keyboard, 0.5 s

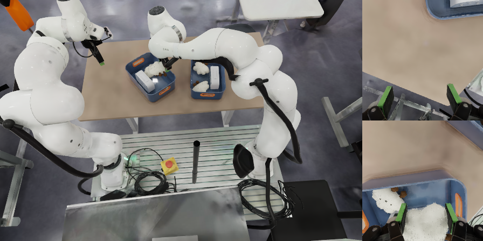R -110 902 770, 0 100 0, 52 0 -86, 60. L -458 846 774, 0 100 0, 58 0 -82, 83. Camera 1047, -2 90 43, 100 2 0

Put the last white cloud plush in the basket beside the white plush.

R> a1 f68 x40
